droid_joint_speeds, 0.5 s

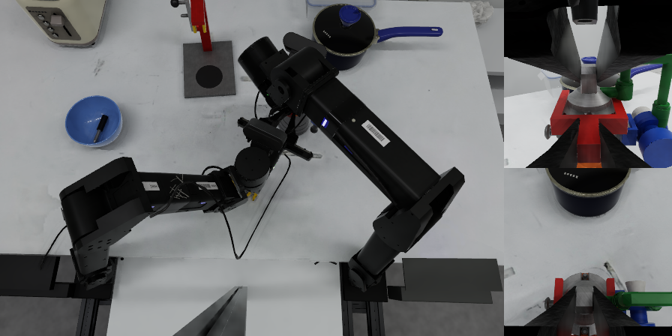R joints 40 102 103 -72 41 62, 371 -143 171, 57 -32 -76, -48 -88 1, 14. L joints -61 114 58 58 -34 1, 327 -120 140, 88 -48 0, -48 -88 1, 14. Camera -10 -33 769, 31 -1 -95, 1 -100 1

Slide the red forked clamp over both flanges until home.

[0.00, 0.00, 0.00, -0.01, 0.00, 0.00, 0.73, 0.00, -0.01, 0.00, -0.02, 0.00, 0.02, 0.73]
